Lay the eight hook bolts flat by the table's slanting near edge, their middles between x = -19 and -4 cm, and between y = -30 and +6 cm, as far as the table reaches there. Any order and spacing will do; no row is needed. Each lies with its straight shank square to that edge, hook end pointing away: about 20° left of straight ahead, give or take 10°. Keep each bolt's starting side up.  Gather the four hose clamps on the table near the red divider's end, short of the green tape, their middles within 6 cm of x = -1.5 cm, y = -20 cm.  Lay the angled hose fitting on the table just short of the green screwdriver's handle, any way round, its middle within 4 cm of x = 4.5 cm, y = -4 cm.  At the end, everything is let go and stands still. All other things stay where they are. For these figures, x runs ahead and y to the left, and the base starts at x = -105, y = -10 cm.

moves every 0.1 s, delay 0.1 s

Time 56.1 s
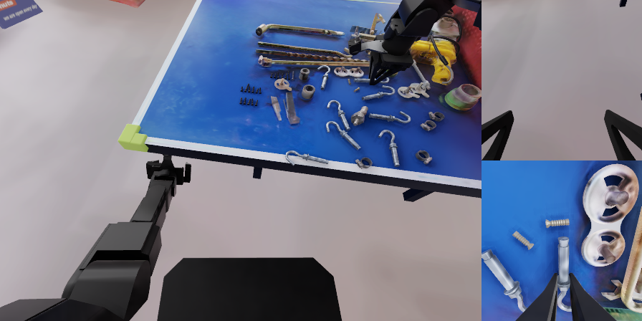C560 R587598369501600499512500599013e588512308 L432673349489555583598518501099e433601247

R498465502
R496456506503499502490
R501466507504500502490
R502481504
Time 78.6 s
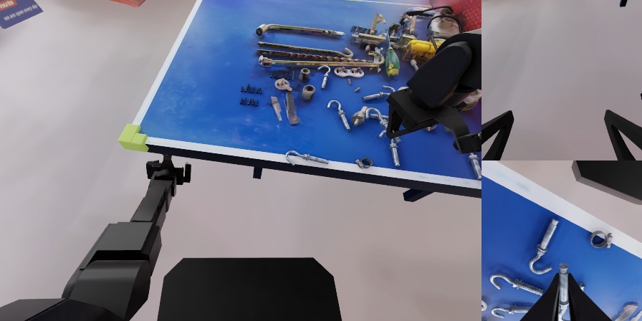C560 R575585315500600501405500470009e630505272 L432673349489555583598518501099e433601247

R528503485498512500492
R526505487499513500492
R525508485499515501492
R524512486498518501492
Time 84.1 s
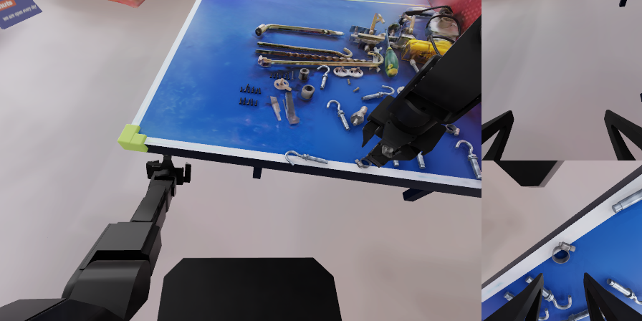C560 R564591309499600504434496575044e622506282 L432673349489555583598518501099e433601247

R500521493496518500500
R501519490495511500500
R501515492496503500500
R500512494497501501500
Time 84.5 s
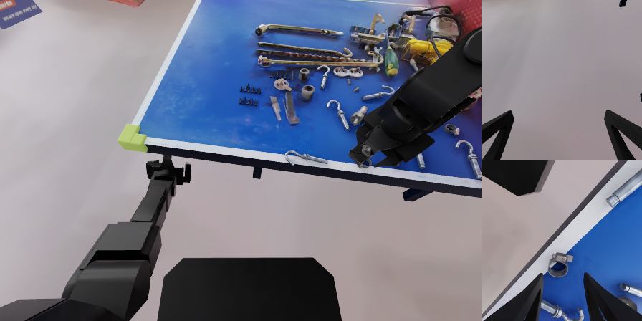C560 R564595308500600503446497584044e622508283 L432673349489555583598518501099e433601247

R500512495497501501500
R501510495498501500472
R501507497498501500472
R500505496498501500484
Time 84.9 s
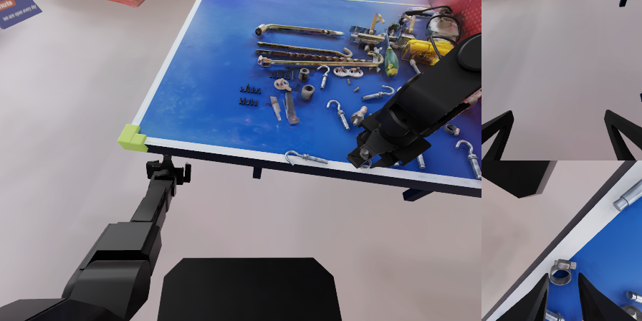C560 R564597308499600502447498584022e622509283 L432673349489555583598518501099e433601247

R500505496498501500494
R500505496498501501494
R500505495498501501494
R500493496498501500504
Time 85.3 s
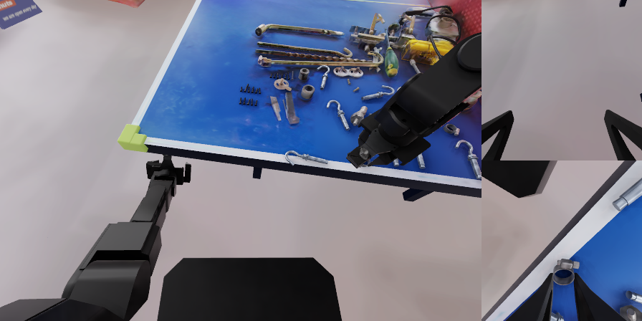C560 R564597308499600502447498584022e622508283 L432673349489555583598518501099e433601247

R501480496
R500470498
R499463503
R498476499
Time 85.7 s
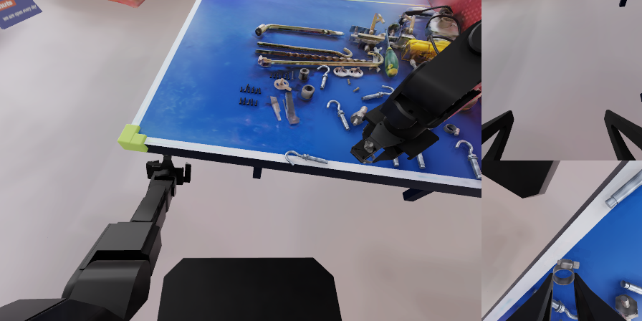C560 R564589308500600501447499585022e622505283 L432673349489555583598518501099e433601247

R500490497
R501496496
R500496496
R499496498
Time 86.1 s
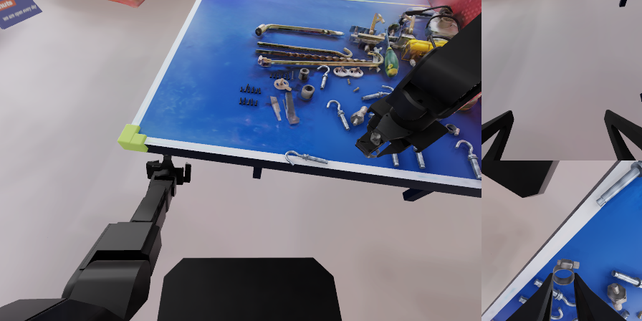C560 R564587308500600501447499585022e622503282 L432673349489555583598518501099e433601247

R500497499
R500498500
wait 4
R510499505500502500500
R520499510500505501500
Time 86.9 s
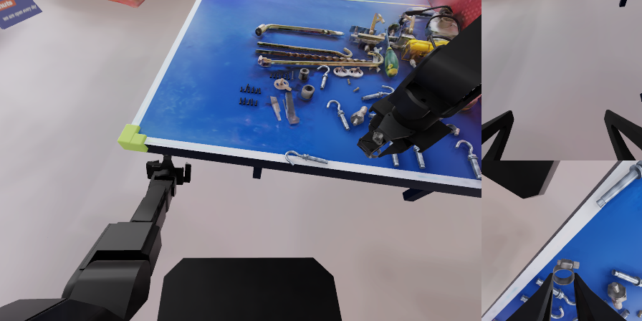C560 R564587306499600500446500584022e624502280 L432673349489555583598518501099e433601247

R532500518502507500500
R538500525503507498500
R531498524503506499500
R532499525503506499500
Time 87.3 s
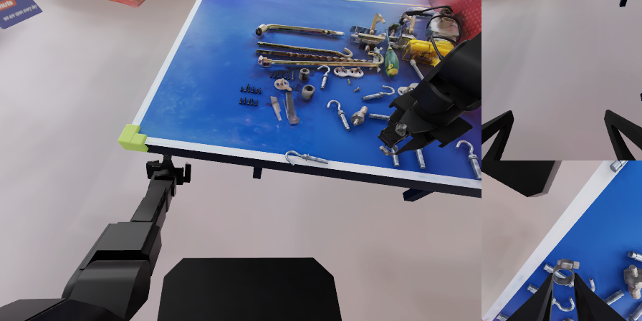C560 R577587312498600499452500588022e628503275 L432673349489555583598518501099e433601247

R535500523502505499500
R538501524502506499500
R538503521501507499500
R538504520501507499500
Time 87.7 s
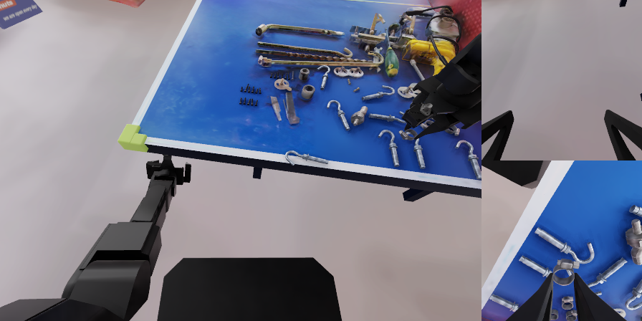C560 R588585318498600500456499590022e630503272 L432673349489555583598518501099e433601247

R538504519501507499500
R538504518500506499500
R539504518500506498500
R537504518501507499500e498496503
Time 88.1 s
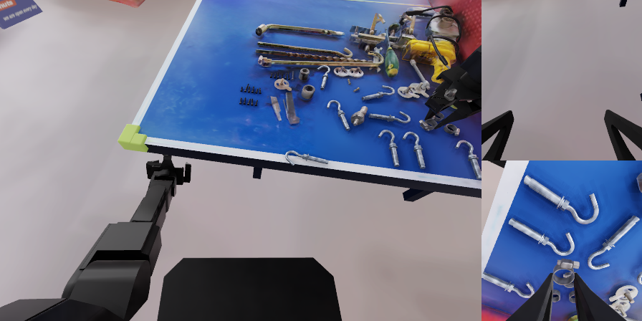C560 R602586326497600501462498592022e631504270 L432673349489555583598518501099e433601247

R538504518500506499500e496492505
R542501517499506496500
R534498518501506497500
R532501517501505497500
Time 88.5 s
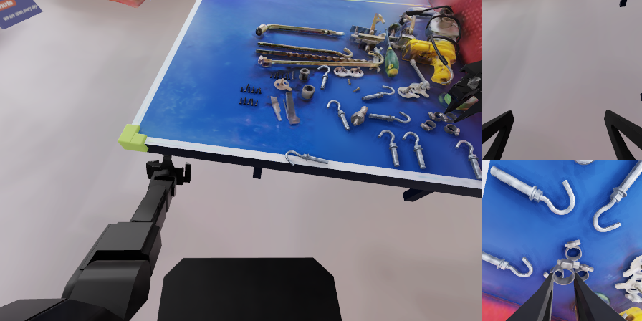C560 R615587330497600500468499595022e630503271 L432673349489555583598518501099e433601247

R532502518501505498500
R531507516501507497500
R527510513500507496500e490499515
R518516508499506498500e491503514
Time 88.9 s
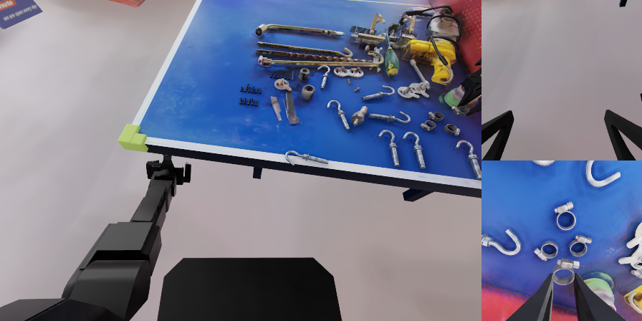C560 R625589336497600502475497597022e628503274 L432673349489555583598518501099e433601247

R513518505499505498500
R505516504500503499500
R502520498
R498517499
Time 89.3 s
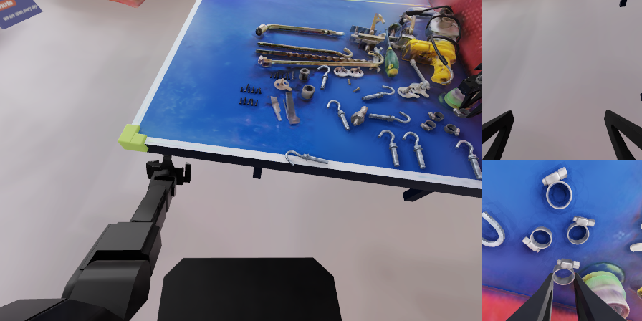C560 R629594337500600502479499598022e627504277 L432673349489555583598518501099e433601247

R498513501
R498511501
R497511501
R497509500499500501514
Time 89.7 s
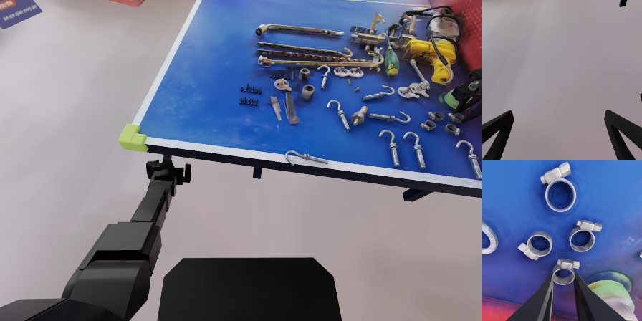C560 R629596337500600502479499598022e626505277 L432673349489555583598518501099e433601247

R498506500499501501511
R499505501500501500507
R499505501
R498505500
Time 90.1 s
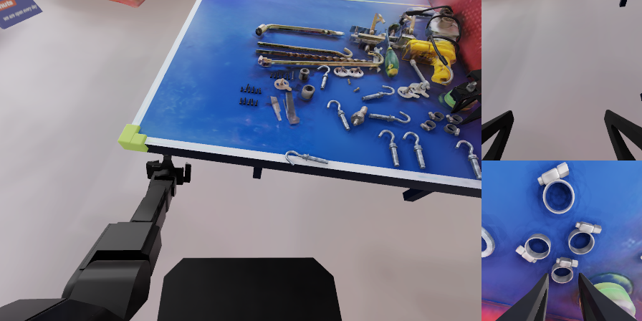C560 R628597337500600502479498598032e626506278 L432673349489555583598518501099e433601247

R499506499
R499493500
R499480501
R493471506501499500495
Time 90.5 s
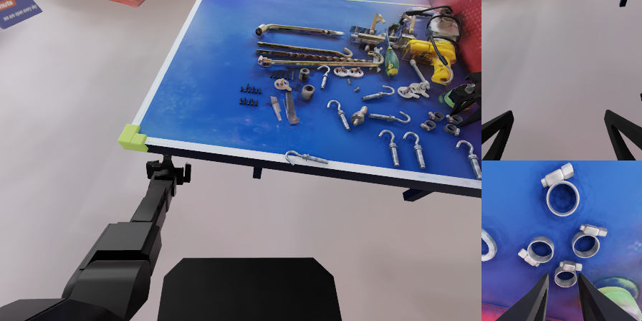C560 R628597335499600499481501598032e626506278 L432673349489555583598518501099e433601247

R487465512503498499495
R475473515502498500500
R464480517502498501500
R470486517502497501500
